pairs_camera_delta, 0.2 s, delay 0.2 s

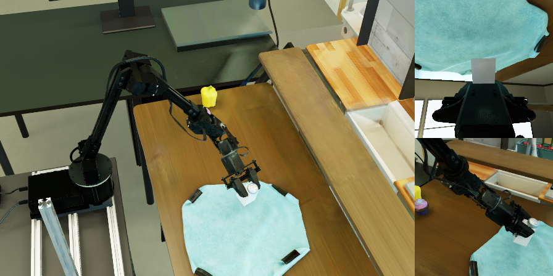R 99 121 1195, 48 88 -2, 81 -43 39, 30. Camera 1030, 0 -70 -72

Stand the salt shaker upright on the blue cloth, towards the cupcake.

position x=-22 y=-11 z=+30 rotation rx=-12.9 ry=+6.9 rz=-5.7 grip=-11
